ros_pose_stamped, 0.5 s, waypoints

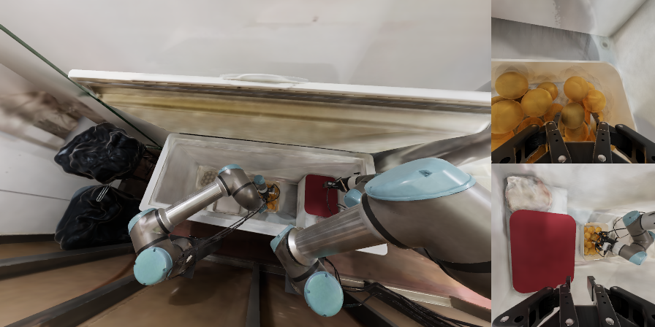R 430 -453 529, 15 33 -93, 2 94 33, 31. L 391 -132 78, -31 -27 -91, -95 16 28, 54. Camera 172 -72 1448, 36 11 -92, 11 -99 -8
right_pose: {position: {x: 0.4296, y: -0.4530, z: 0.5286}, orientation: {x: 0.022, y: 0.983, z: 0.168, w: 0.072}}
right_gripper: {position: 0.0314}
left_pose: {position: {x: 0.3905, y: -0.1320, z: 0.0783}, orientation: {x: 0.649, y: -0.731, z: -0.005, w: 0.210}}
left_gripper: {position: 0.0538}

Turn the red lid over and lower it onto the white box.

right_pose: {position: {x: 0.4295, y: -0.4529, z: 0.5285}, orientation: {x: 0.021, y: 0.983, z: 0.167, w: 0.072}}
right_gripper: {position: 0.0305}
left_pose: {position: {x: 0.3377, y: -0.1174, z: 0.1547}, orientation: {x: 0.668, y: -0.660, z: -0.087, w: 0.332}}
left_gripper: {position: 0.0542}
